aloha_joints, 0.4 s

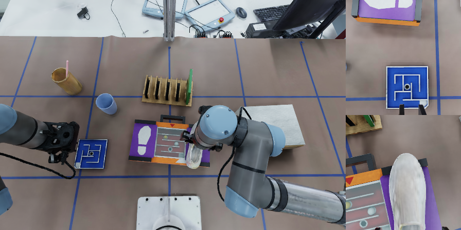R joints 23 -59 114 -103 104 91, 317 -118 141, 1 0 -100, -31 -95 -1, 87. L joints -35 -89 -130 -95 -115 25, 310 348 184, -1 -5 -100, -100 2 0, 25. Camera 191 -3 820, 35 -2 -94, -2 -100 2
[-0.606, -1.545, -2.278, -1.656, -2.010, 0.438, 0.28, 0.394, -1.023, 1.992, -1.798, 1.822, 1.588, 0.99]

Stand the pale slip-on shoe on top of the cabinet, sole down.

[-0.606, -1.545, -2.278, -1.656, -2.010, 0.438, 0.28, 0.378, -1.042, 1.926, -1.710, 1.812, 1.600, 1.00]
